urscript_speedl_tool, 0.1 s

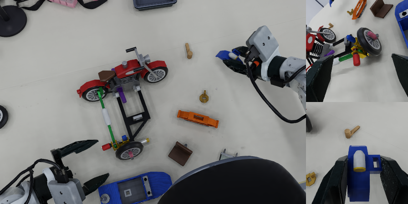R 183 616 337, -66 53 53, 64 3 76, 34. L -110 608 97, 80 33 50, 24 59 -78, 74. Camera 684, 0 94 34, 100 0 0

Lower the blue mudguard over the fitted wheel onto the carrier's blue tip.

speedl(in_tool([0.039, -0.121, 0.015, 0.40, -0.06, -0.16]), a=5) # right
rq_move(184) # right
speedl(in_tool([0.004, 0.000, 0.000, 0.37, 0.02, -0.27]), a=5) # left
rq_move(24) # left
